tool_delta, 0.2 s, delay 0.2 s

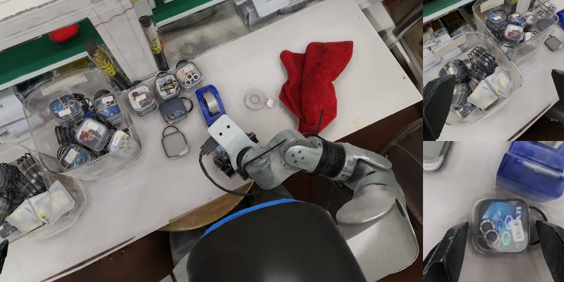R 33 702 120, -34 87 35, 72 1 69, 59. L -322 464 -49, 15 59 79, 99 -2 -17, 82. Camera 719, 0 98 19, 100 0 0

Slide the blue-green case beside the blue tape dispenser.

R513502476500500498499 L500500500500500500500
